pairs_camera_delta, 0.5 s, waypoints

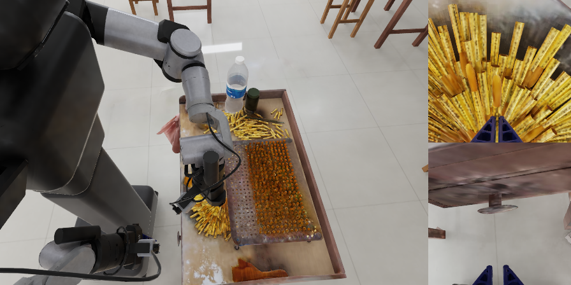R -195 328 797, 54 20 82, 6 96 -27, 10. L -16 194 795, -4 67 74, -67 -56 48, 5. Camera 825, 0 -53 -85

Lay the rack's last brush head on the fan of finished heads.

R: position x=+0 y=+0 z=+0 rotation rx=+0.1 ry=-0.1 rz=+0.0 grip=-1 | L: position x=+1 y=+5 z=+9 rotation rx=+0.4 ry=+0.2 rz=+0.4 grip=-5
